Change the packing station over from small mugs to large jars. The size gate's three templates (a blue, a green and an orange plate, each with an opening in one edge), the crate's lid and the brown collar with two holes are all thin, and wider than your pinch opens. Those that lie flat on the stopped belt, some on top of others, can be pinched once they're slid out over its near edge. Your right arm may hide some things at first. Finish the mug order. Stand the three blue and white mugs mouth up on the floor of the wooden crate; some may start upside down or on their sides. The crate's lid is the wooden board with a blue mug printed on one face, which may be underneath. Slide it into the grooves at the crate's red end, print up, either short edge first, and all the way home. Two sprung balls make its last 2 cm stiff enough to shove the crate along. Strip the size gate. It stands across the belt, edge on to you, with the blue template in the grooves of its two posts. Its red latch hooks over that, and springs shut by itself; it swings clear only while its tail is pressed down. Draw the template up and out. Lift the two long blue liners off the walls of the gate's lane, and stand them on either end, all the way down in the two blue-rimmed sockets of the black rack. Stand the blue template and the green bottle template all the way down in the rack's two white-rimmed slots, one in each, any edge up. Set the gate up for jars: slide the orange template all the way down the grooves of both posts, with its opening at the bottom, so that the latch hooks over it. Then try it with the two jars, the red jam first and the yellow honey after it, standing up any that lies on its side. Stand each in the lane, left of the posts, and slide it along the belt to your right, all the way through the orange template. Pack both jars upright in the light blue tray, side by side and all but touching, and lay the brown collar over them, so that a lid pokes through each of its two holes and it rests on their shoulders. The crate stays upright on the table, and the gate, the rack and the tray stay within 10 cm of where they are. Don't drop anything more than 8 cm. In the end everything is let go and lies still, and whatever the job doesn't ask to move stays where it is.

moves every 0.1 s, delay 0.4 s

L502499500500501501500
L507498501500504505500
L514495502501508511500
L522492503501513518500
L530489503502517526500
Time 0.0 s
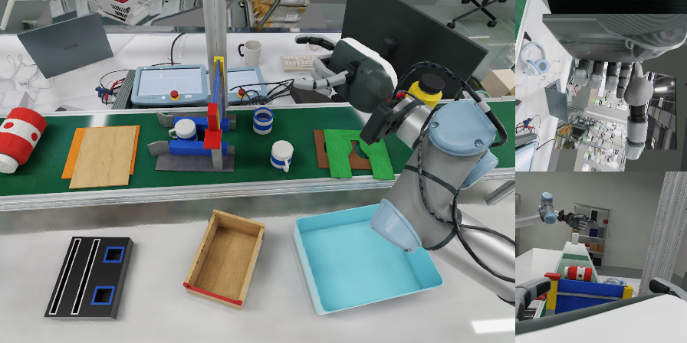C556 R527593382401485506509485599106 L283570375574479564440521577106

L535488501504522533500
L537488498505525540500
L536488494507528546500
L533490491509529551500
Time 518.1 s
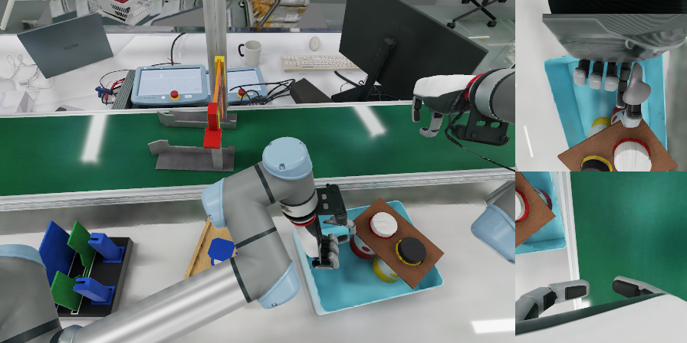C556 R602626371500600501493499600022 L564671320596526512475596489016

L491483497
L494481498
L496480500
L498484500
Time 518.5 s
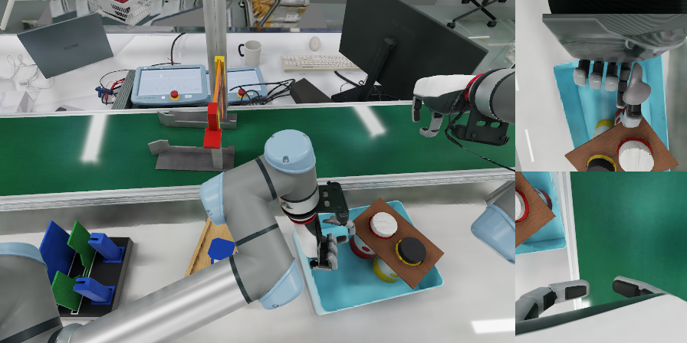C556 R602626371500600501493499600023 L561667319595529511473596489016

L500481501
L501479501
L501477501
L501476501
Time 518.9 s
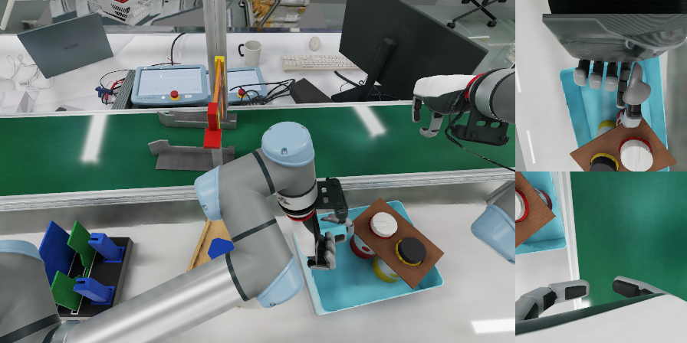C556 R602626371500600501493499600023 L559663318595530511472595488016

L501475501
L501481501
L501486501
L501491501
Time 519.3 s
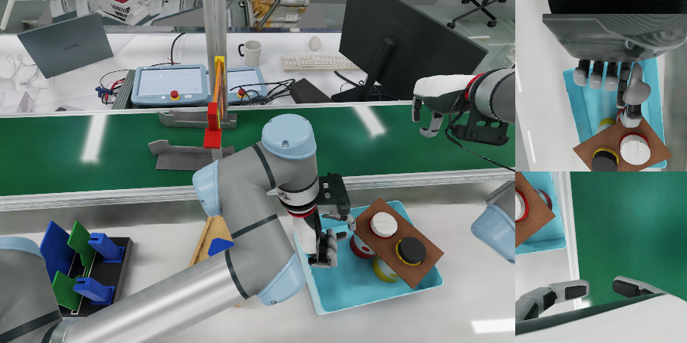C556 R602626371500600501493499600023 L559658318595530511472595488016

L501494501
L501496501
L501497501
L501498501
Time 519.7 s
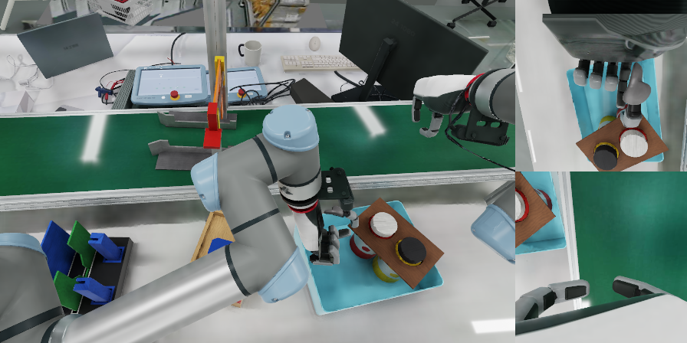C556 R602626371500600501493499600023 L559655318595530511472595488016

hold
hold
hold
hold
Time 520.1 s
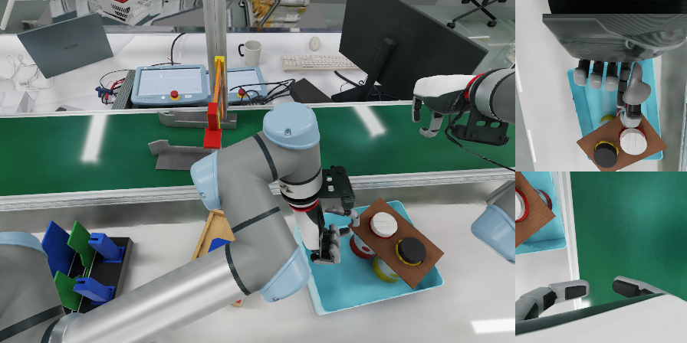C556 R602626371500600501493499600023 L559653318595529511472595488016

hold
L491502505500498500500
L466503518500492501500
L427503536500484502500
L381500554500474503500
L393500547500477502500
L359493552500470502500
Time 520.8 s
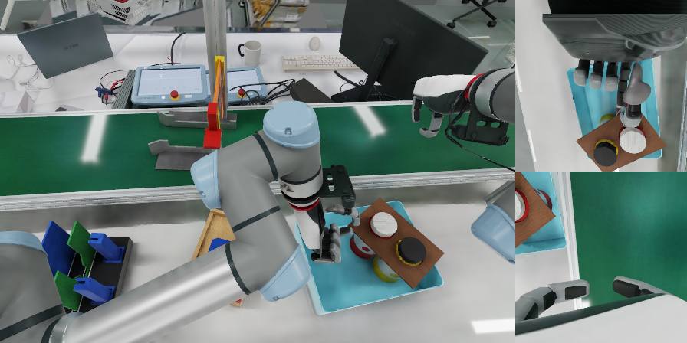C556 R602626371500600501493499600023 L559653318595529511472595488016

L392493537500477502500
L357483539500469501500
L389485528500476501500
L352474527500468501500
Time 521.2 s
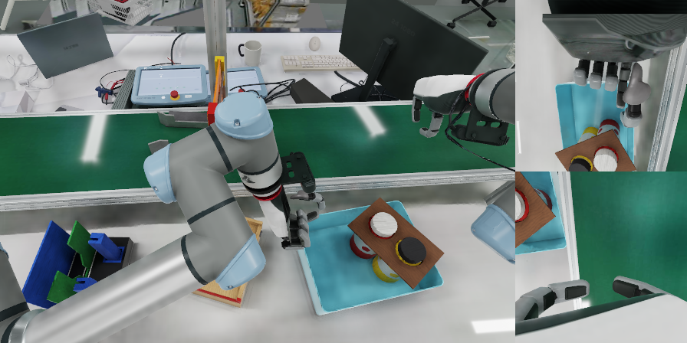C556 R602626371500600501493499600023 L534653331591531529473595483016

L385479518500475501500
L354466512500468500500
L388473506500475500500
L364461497501469499500
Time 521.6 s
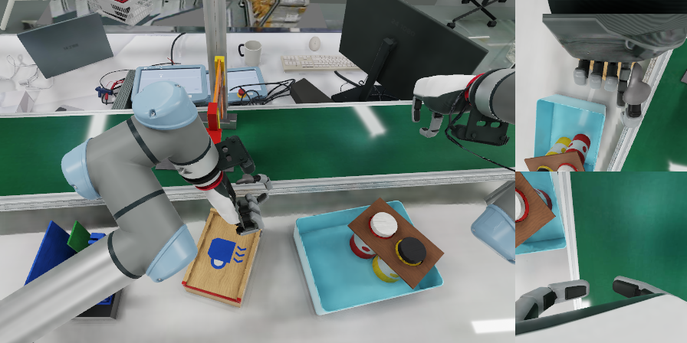C556 R602626371500600501493499600023 L508650339583532546476595478016

L397469494501476499500
L380460485501471498500
L378455477501470498500
L403463479501476498500
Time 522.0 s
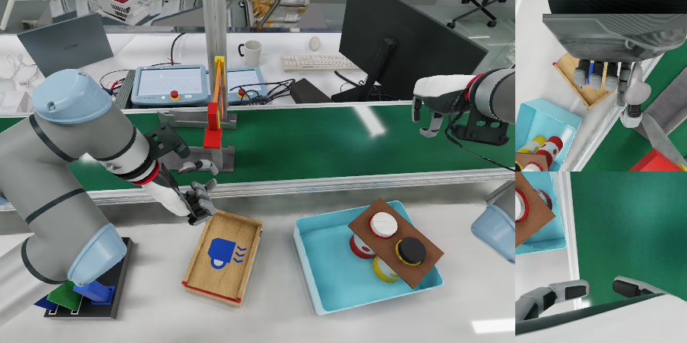C556 R602626371500600501493499600023 L474643344568532566482595473016

L411463476501477498500
L433471479500482498500
L454480484500487498500
L471488489500492499500
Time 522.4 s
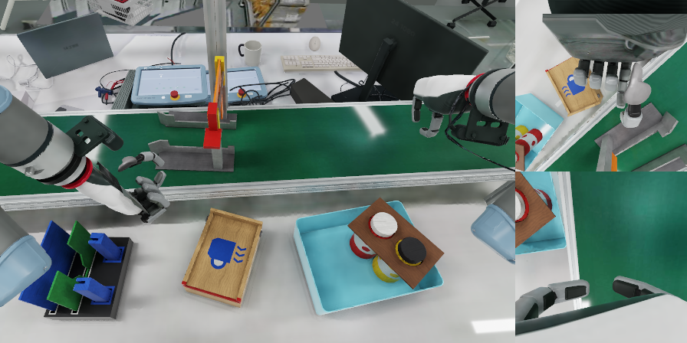C556 R602626371500600501493499600023 L449634342553530579489595471016

L484494493500496499500
L492497496
L496499498
L498499499
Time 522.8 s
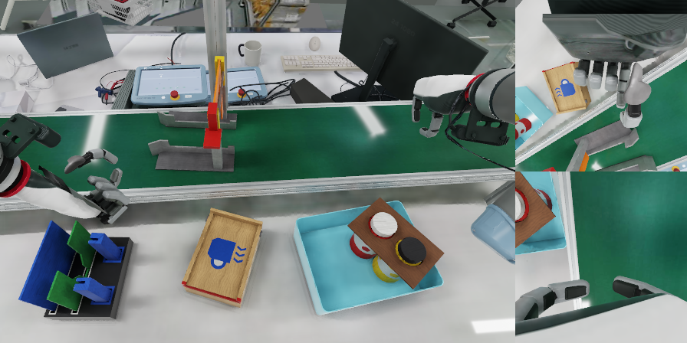C556 R602626371500600501493499600023 L432627337541529587495595470016

hold
hold
hold
hold
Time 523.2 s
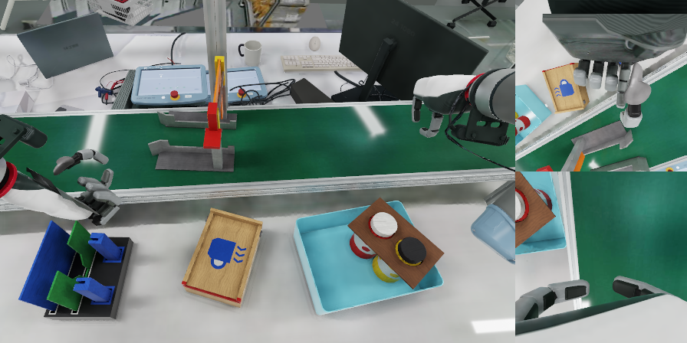C556 R602626371500600501493499600023 L429626336539529588497595470016

hold
hold
hold
hold
